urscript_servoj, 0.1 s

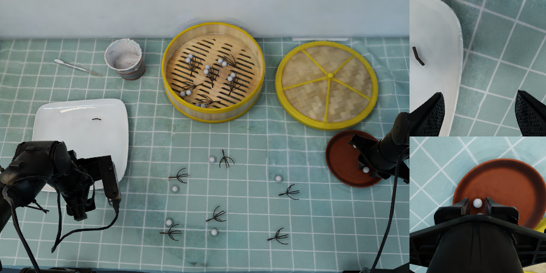R joints -13 101 -45 -1 39 28, 264 -349 24, 0 0 -100, 64 77 0, 24. L joints -2 80 -34 -4 49 73, 190 280 70, 0 0 -100, -96 -29 0, 60. Camera -1 0 855, 38 3 -92, 1 -100 -3
servoj([-0.2207, 1.7671, -0.7903, -0.0120, 0.6823, 0.4933]) # right
rq_move(195) # right
servoj([-0.0351, 1.3974, -0.5880, -0.0752, 0.8483, 1.2742]) # left
rq_move(102) # left

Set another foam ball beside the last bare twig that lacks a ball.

servoj([-0.2209, 1.7727, -0.7712, -0.0140, 0.6490, 0.4971]) # right
rq_move(197) # right
rq_move(101) # left
